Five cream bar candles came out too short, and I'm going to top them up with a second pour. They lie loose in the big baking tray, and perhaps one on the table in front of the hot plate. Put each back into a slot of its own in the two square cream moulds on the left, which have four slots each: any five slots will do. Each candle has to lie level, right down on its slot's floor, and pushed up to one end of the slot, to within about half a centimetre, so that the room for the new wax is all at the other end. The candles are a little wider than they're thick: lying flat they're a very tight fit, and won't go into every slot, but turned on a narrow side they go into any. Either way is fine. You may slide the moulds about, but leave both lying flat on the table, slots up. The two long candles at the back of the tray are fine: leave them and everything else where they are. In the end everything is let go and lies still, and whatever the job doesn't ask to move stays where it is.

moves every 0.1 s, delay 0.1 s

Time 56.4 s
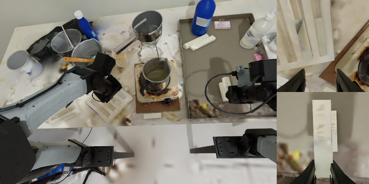C566 R570659304487593534599513502022 L452653312509598520574480564045

R470481494498506510490 L509481493501511495500
R462476495500505512490 L512477492502512494500
R470479497500505510490 L509480495502510495500
R471479497500506510490 L510481494502510495500
R468478496499506510490 L510480493502511494500
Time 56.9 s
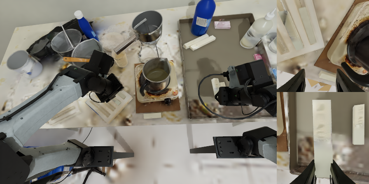C566 R559653301478592533597523499022 L457647311520596522579471554045

R461475496500505512490 L513477492503512493500
R471478500501505509490 L510480494503510495500
R472478501501507510490 L511479495503510494500
R468477500501506510490 L511480494503511494500
R461473499502505512490 L513476494504512493500
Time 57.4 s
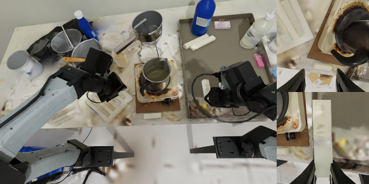C566 R545648297468589531594534499022 L463640309531592522582462543045

R470475503503506510490 L510480495504510494500
R470475505503508510490 L511479495504510494500
R467475505503508510490 L512479494503511494500
R459471504504506511490 L515475494504512492500
R468475508504506510490 L511479496504510494500
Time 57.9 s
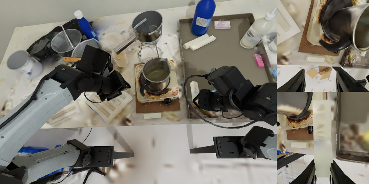C566 R532642293458586530590544498022 L469632307543588522582453531045

R468474509504507511490 L511479495504510493500
R465473508504507512490 L512478494504511493500
R457470505504506513490 L515474494505512492500
R464472506505505511490 L512478495505510493500
R464472509505506512490 L514479495505511493500
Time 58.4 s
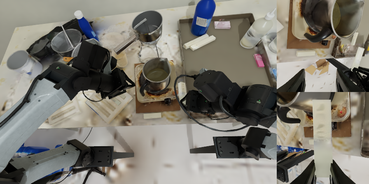C566 R519636291450581530585553497022 L475625305553582520580443520045

R462472509505507512490 L516481495505511492500
R457471508504506513490 L519480496505512491500
R463473509504506512490 L516483498505510493500
R467474511505506512490 L516485501506509493500
R471477511505506510490 L516487503506507493500
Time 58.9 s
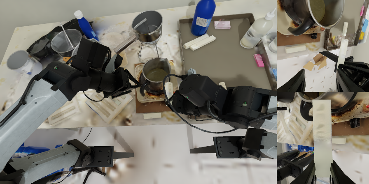C566 R508632290444577532580560495022 L480621303561578515577437510045

R471478511505505509490 L515490504505507494500
R473478511504504509490 L514491505505506495500
R477479511504504509490 L512492505505505495500
R480480510505504508490 L510493506505504496500
R484483509505503506490 L507494506505503497500
